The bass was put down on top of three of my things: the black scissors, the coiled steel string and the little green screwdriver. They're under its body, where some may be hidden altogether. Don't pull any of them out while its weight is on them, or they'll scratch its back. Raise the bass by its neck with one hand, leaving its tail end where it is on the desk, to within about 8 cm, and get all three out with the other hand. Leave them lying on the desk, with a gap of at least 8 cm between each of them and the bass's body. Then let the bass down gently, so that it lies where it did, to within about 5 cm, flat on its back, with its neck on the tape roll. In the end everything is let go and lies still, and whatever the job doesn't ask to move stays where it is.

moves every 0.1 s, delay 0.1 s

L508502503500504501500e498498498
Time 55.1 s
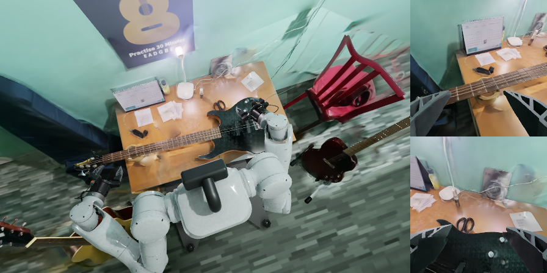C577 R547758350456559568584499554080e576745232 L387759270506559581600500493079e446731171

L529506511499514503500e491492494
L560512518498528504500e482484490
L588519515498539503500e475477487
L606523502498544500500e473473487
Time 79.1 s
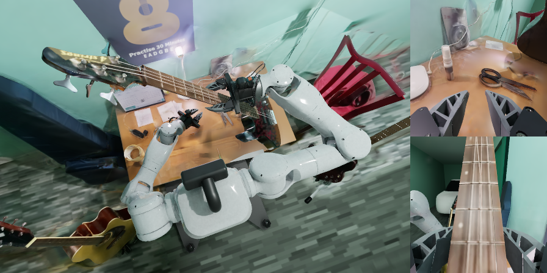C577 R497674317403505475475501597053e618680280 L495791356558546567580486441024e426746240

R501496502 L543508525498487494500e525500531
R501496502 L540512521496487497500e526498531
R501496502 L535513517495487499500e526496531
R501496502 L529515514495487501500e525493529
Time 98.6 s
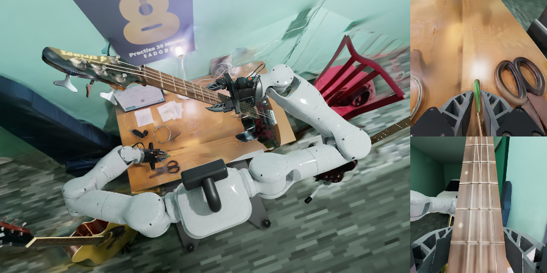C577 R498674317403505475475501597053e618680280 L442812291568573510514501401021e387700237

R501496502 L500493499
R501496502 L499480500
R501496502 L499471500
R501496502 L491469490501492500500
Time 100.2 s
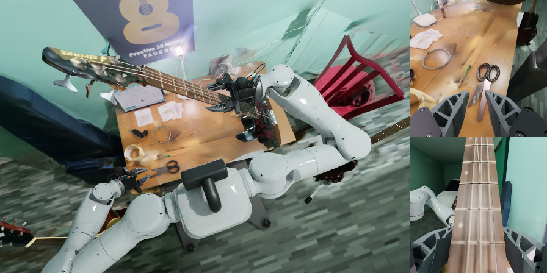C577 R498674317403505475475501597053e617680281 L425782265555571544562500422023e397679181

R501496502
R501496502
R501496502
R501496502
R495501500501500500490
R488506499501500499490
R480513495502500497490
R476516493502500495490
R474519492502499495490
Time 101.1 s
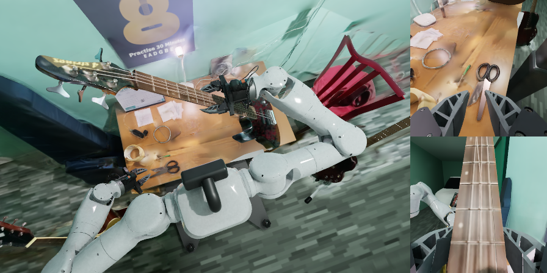C577 R491679316403510476476501597054e615684286 L425782265555571544562500422023e397679181

R473520492502499495490
R473521492502499495490
R474521492502499495490
R474522492502499495490
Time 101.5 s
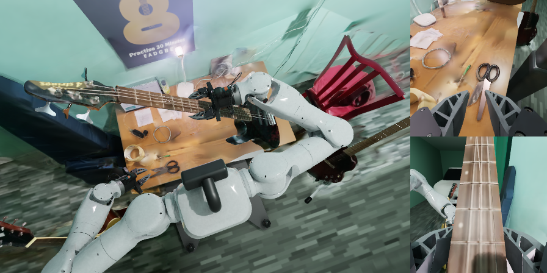C577 R480689313405518476476501597053e610691294 L425782265555571544562500422023e397679181

R474522493502500495490
R475522493502500495490
R475523492502499495490
R476523492501499495490
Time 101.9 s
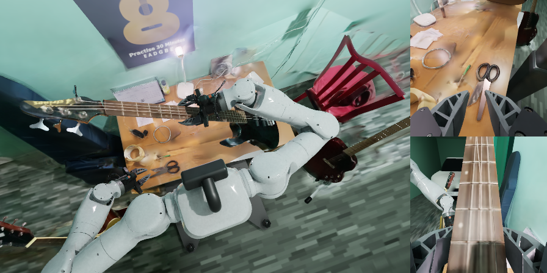C577 R470700311407527477476501597053e603698301 L425782265555571544562500422023e397679181

R476523493501499495490
R477523494502500496490
R477524494502500496490
R478525494502499495490
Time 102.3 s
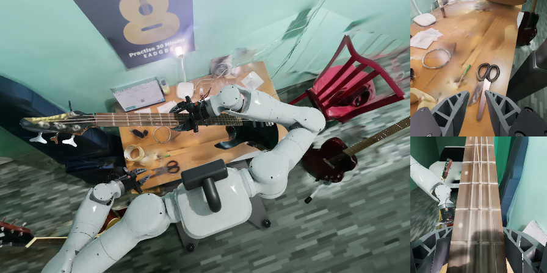C577 R461711308409535477476500597053e594704307 L425782265555571544562500422023e397679181

R478525494501499495490
R478525495502500495490
R479525495502500496490
R480525494501499496490
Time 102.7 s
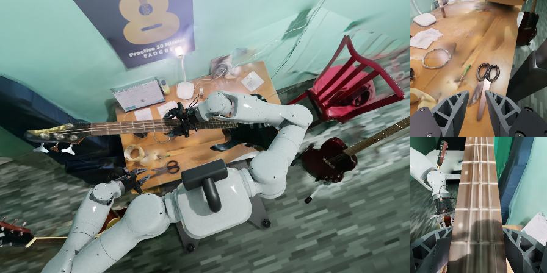C577 R453724306413544478476500597053e586709311 L425782265555571544562500422023e397679181

R480526495501499496490
R481526495502499495490
R481526495502500495490
R482526496502500496490
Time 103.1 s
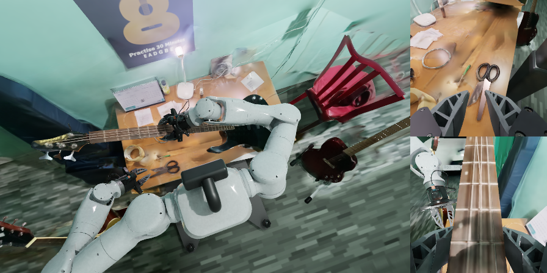C577 R446737304417552479476501597054e577713313 L425782265555571544562500422023e397679181

R482527496502499496490
R483528495502499496490
R483527496502500495490
R484527496502500495490
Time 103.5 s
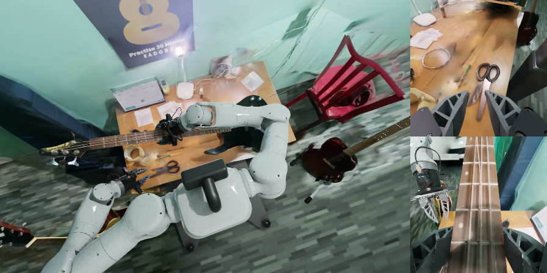C577 R440750303422559480476501597053e569717315 L425782265555571544562500422023e397679181

R484527496501499496490
R484528496501499496490
R485528497502500496490
R486528496502500496490e479501502
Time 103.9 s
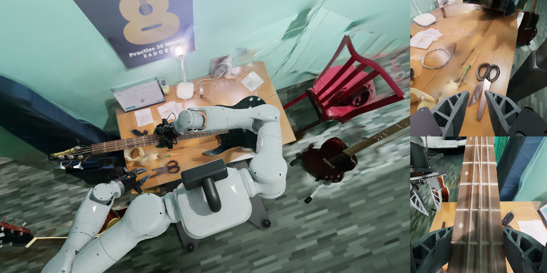C577 R435765302427566482476501597053e561720315 L425782265555571544562500422023e397679181

R486528496501499496490e478501502
R487528497502499496490
R487527498502500496490
R487527498502500496490
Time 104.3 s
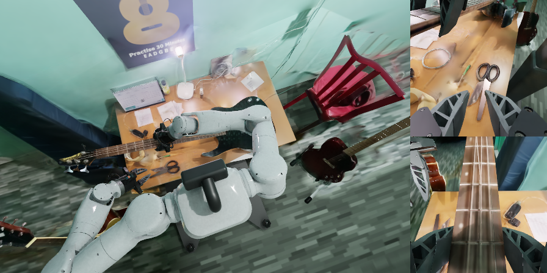C577 R432779301433572483476501597053e553721314 L425782265555571544562500422023e397679181

R488523498501499496490
R490514498
R491509498501499499490
R492507498
